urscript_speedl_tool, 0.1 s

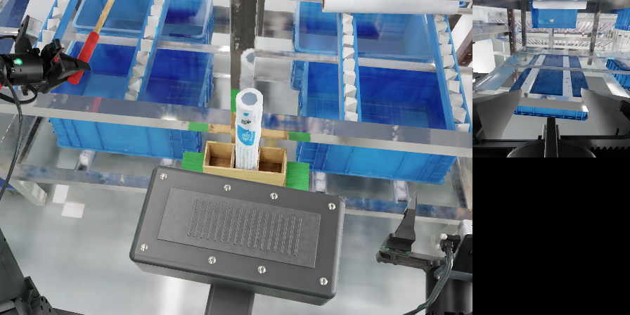R 274 582 194, 20 7 98, -98 4 20, 86. L -306 769 544, 66 59 46, -65 76 -4, 21. Camera 767, 0 91 42, 100 0 0

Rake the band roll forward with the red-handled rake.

speedl(in_tool([0.000, 0.000, 0.000, 0.00, 0.00, 0.00]), a=5) # right
rq_move(0) # right
speedl(in_tool([0.091, -0.006, -0.100, -0.06, 0.06, -0.06]), a=5) # left
rq_move(255) # left
